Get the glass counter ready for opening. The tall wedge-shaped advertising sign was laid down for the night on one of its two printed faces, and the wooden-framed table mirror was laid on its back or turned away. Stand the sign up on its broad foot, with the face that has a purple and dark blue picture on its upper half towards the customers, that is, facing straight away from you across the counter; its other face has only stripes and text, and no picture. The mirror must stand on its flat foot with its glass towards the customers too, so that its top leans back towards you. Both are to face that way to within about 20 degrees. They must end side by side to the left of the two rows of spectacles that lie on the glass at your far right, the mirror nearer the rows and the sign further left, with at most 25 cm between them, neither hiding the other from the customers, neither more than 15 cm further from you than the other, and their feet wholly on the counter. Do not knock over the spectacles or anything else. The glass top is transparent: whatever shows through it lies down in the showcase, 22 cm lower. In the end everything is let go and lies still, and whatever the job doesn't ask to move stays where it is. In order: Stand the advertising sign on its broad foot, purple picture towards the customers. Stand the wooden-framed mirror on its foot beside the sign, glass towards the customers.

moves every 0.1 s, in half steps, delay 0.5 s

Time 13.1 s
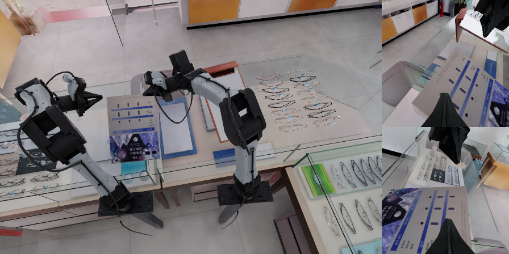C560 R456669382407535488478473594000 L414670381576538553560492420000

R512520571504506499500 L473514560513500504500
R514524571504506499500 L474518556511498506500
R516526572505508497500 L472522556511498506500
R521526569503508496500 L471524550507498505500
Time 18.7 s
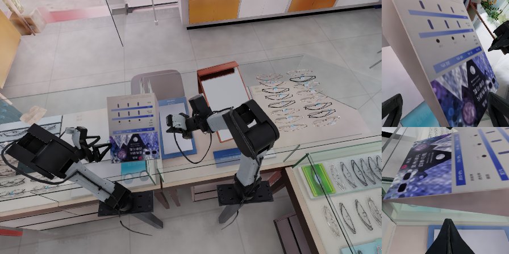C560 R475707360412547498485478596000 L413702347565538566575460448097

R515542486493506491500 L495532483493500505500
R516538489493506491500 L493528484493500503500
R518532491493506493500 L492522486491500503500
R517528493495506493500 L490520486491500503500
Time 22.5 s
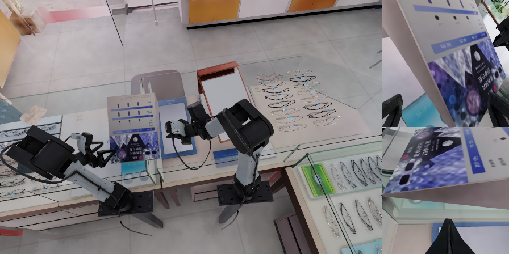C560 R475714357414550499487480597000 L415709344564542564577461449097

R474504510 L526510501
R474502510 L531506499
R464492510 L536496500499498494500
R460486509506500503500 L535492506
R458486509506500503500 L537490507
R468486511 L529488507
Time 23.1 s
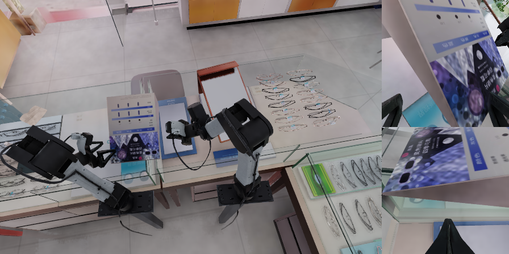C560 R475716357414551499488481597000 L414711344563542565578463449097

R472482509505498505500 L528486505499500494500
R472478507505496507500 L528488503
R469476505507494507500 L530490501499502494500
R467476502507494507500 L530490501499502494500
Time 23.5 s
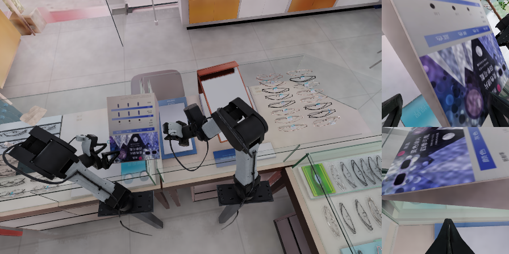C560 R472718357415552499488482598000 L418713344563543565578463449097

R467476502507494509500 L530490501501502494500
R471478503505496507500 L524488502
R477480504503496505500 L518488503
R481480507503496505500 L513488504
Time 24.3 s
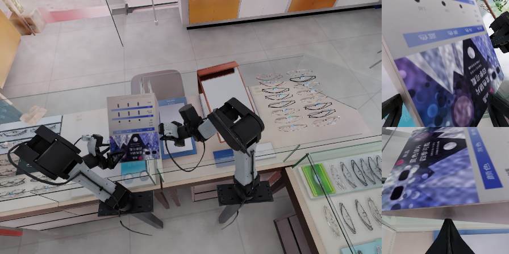C560 R468717356414551498487481597000 L423713343565543563576459450097

R485484505503496505500 L510492502
R485484505505496505500 L510494502
R485484505505496505500 L510494502
R485484505505496505500 L510494502
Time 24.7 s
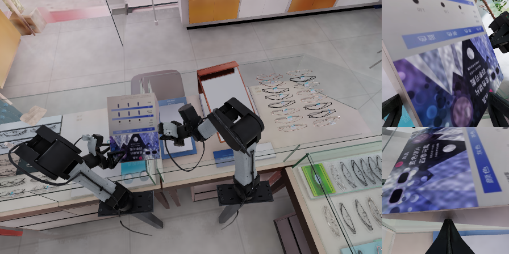C560 R467716356414550498487481597000 L424713344565543563576459449097

R485484505505496505500 L510494502
R485484505505496505500 L510494502
R485484505505496505500 L508494501
R485484504503496505500 L508494499
R487484502503496505500 L511498498
R488486500503496505500 L511498498
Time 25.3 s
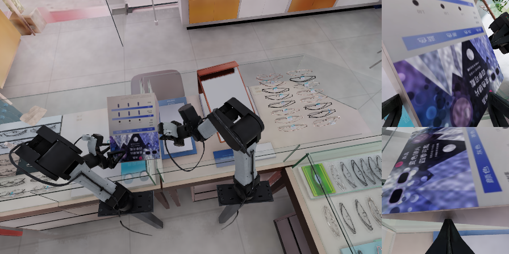C560 R467716356414550498487481597000 L424713344565542564576460450097

R488486498503496505500 L511500498
R490486498503496505500 L511500498
R490486498503496505500 L511500496
R490486498503496505500 L511500496
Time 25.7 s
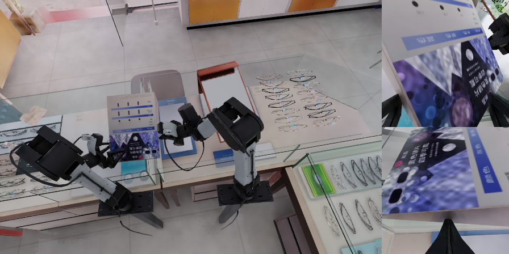C560 R467716357414551498487481597000 L423712344564542564577460449098

R490486496503496505500 L511500496
R488486498503496505500 L511500496
R490486498501496504500 L511500498
R490486498503496505500 L511500498
R490486496503496505500 L509500497
R490486496503496505500 L509500495
R490486496501496504500 L509500495
R490486496501496504500 L509500497
R490486496503496505500 L509500497
R489486496503496505500 L509500497
R483478491503494507500 L517500495
R478472488505490509500 L523500494499502494500
R476458486500490510500 L523488498495502493500
R474446485494490511500 L522478500490502488500
R474438487490490512500 L520468503484502487500
R475428490487492514500 L519464505478500484500
R473426489489490514500 L515472505480500486500
R473426489491490517500 L512480502480500486500
R473430489493490517500 L510486502482500487500
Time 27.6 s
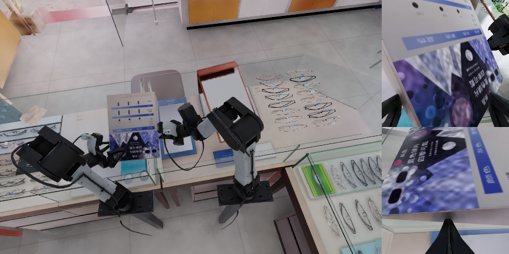C560 R467716357414551499488482598000 L423711345563542565577462449098

R476432488495490517500 L510488502484500489500
R476434488497488518500 L510490502487500492500
R478438486499488518500 L510494500489502492500
R478442486501488518500 L508498499491502492500
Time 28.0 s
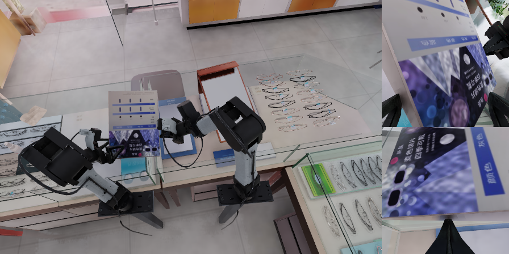C560 R467715358416554497490490599000 L424705346564543564577458452099

R478444486501488518500 L509498497491502494500
R478444486501488516500 L509500497491502494500
R478444486503488517500 L509500497491502494500
R476444486503488517500 L508498499493502495500
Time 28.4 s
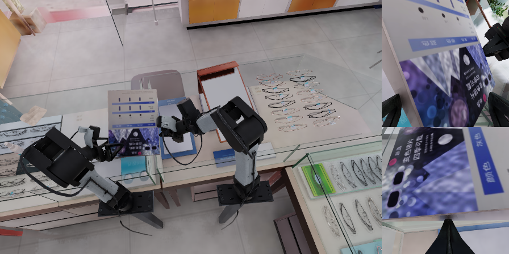C560 R467713359416554496491493599000 L424703347564544563576455454099

R476444486503488517500 L508498499493502495500
R476446486503488517500 L508498499493502495500
R476444486503488517500 L508498499493502495500
R478446486503488517500 L508498499495502495500
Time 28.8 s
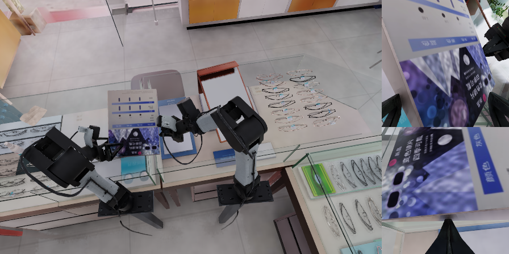C560 R467713359416554496491494599000 L424703347564545562576454455099

R478446486503488517500 L508498499495502495500
R476446486503488517500 L508498499495502495500
R476444486503488517500 L508498499495502495500
R476444486503488517500 L508498499495502495500
R476444486503488517500 L508498499495502495500
R500500500500500500500 L500500500500500500500
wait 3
R498496498
R498496498 L504500499494502497500
R498498498 L504500499492502497500
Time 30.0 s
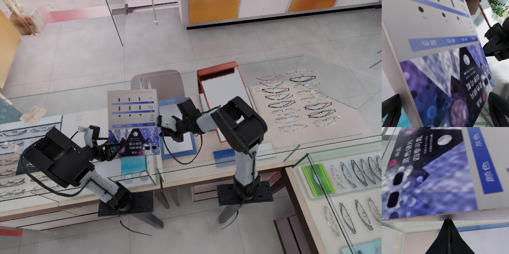C560 R467713359416554496491494599000 L424703347564545562576453455099

R498496498 L504500499494502497500
R497496495 L502498500494502497500
R497496495 L502498500494502497500
R497494493
R495494493
R495494491
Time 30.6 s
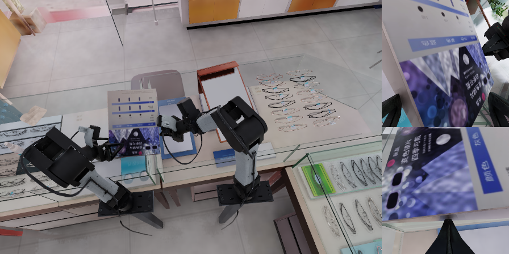C560 R468714360417555497492494599000 L424703347564545562576453455099

R495494491
R495494491
R495494491
R495494491
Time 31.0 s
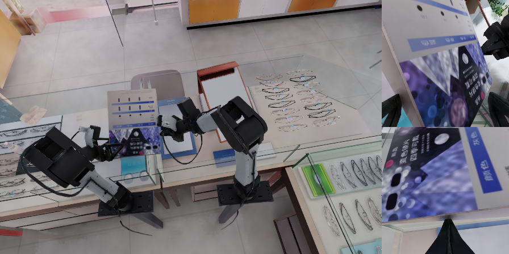C560 R468714360417555498493493600000 L424703346565545561576453455099

R495494491
R495494491
R495494491
R495494491
R490482488499494508500
R483460483500490514500
R477448480501486518500
R479450480501488518500
R479450480501488518500
R479452480499488516500
R481454480499488516500
R481454480501488516500
R481454480501488516500
R481454480502488514500
R481454480502488514500
R481454480502488514500
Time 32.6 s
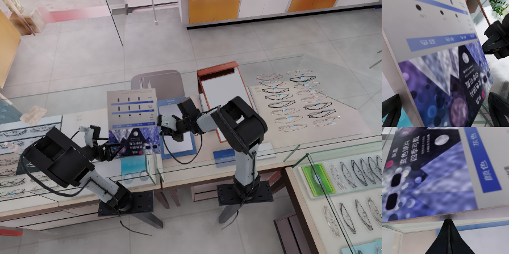C560 R467713360416555498493494600000 L424703346565546561576453455099

R481454480501488516500
R481454480501488516500
R481454480502488514500
R481454480502488514500
R481454480502488514500
R500500500500500500500
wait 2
R498496498
R497496493
R497496493
R495496491
R495496491
R495496491
R495496491
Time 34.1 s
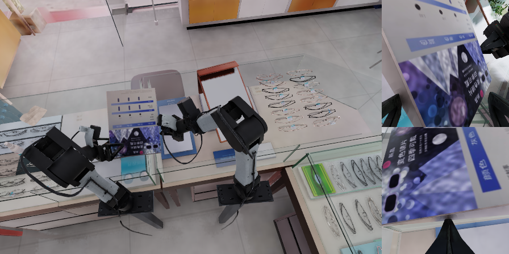C560 R468714361417555499494493600000 L425703346565546560575452455099

R495494491
R495496491
R495496491
R495496491
R495496491
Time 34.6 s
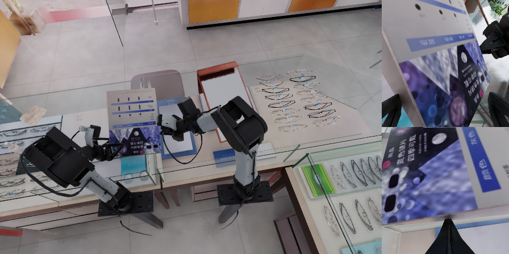C560 R468714361417555499494493600000 L425703346565546560575452455099

R495494491
R495496491
R489472484498490510500 L500500500
R480448474499484518500 L502498500
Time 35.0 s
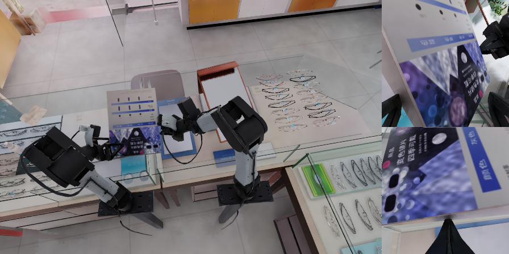C560 R468714361417555499494493600000 L425703347566546560575451456099

R473428469500480524500 L504496501500500498500
R470412464501478529500 L506494501
R471410471500482524500 L508488501497498495500
R476416477497484520500 L512484502493498493500
R476420484491488517500 L513472506488498490500
R479422492489490514500 L514460511486498489500
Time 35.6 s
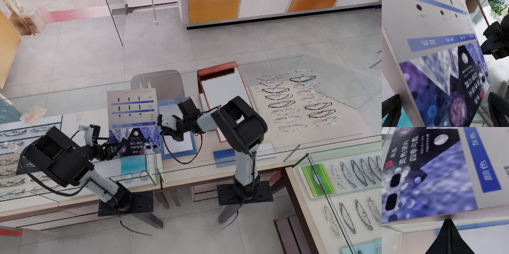C560 R468713360416554497493494600000 L424703347565546560575451456099

R480416497485492514500 L516452515484498489500
R482414501484494511500 L517448517482496487500
R481414503482496511500 L516444523478492484500
R481414505480498511500 L518440527477490482500
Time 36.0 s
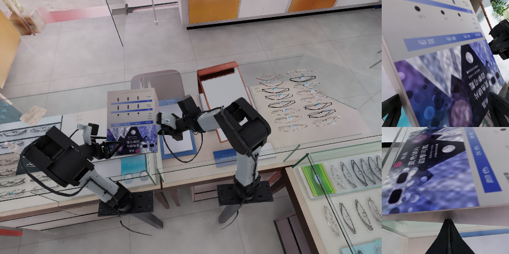C560 R466707358414550493490497599000 L423702348565548560576450458099

R481414507478500510500 L517438531475488479500
R482416509476500510500 L517438533474486475500
R482420511474500508500 L516438537474484473500
R481426513472502507500 L515440543473482471500
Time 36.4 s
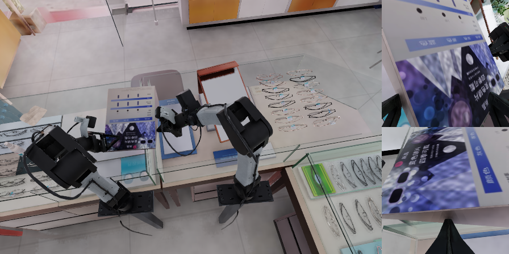C560 R466702360414550488491508599000 L422696350565552555575444464099

R479438515471502505500 L512442547471478469500
R481452515467504502500 L513444551472476465500
R483460515465506500500 L513446553472474463500
R485462516464508498500 L513446555472474461500
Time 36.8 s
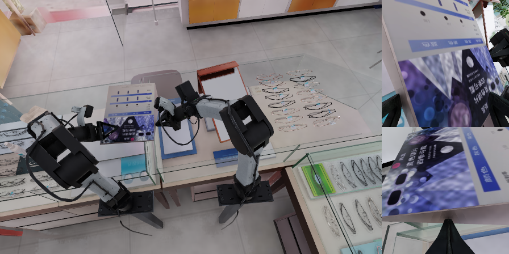C560 R466695363414549485495523597000 L422688355565557550574437476099

R485462516464508496500 L512442557471472458500
R485464516464510496500 L512440559473470459500
R485466518462512495500 L512440561473468457500
R485468518460512495500 L512440561473466455500
